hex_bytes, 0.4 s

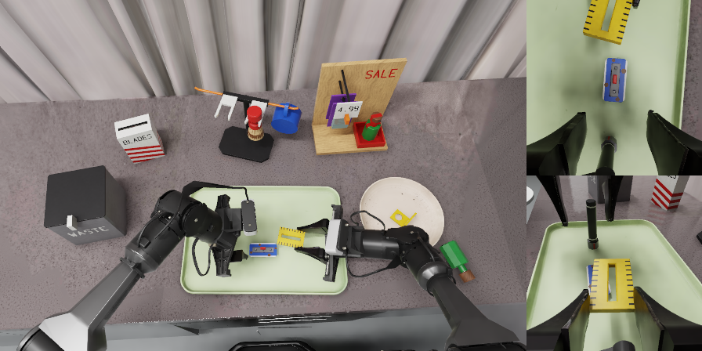R 69 766 239, -90 39 19, 18 -7 98, 37. L -68 753 229, 34 94 6, 5 5 -100, 54. Camera 848, -2 89 46, 100 2 0

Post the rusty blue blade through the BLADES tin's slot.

7F77C67B85C27E28AFB9787F83E9A67776F687C733
